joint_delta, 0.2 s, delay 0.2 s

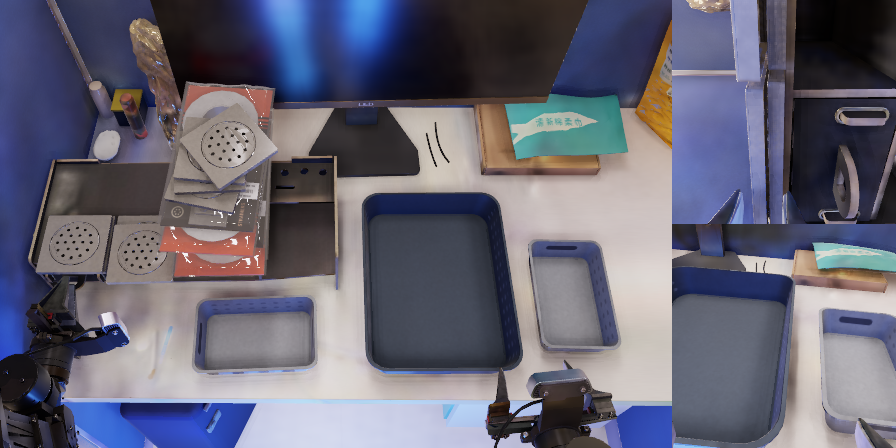R joints 6 2 1 -11 9 -1, 244 -299 123, 96 -4 -26, -3 -100 6, 88. L joints 18 110 32 80 20 92, 451 366 120, 100 -8 -3, -2 1 -100, 22. Camera -7 3 1005, 51 -5 -86, -11 -99 0

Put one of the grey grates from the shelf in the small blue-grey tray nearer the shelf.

L495501512495506498501
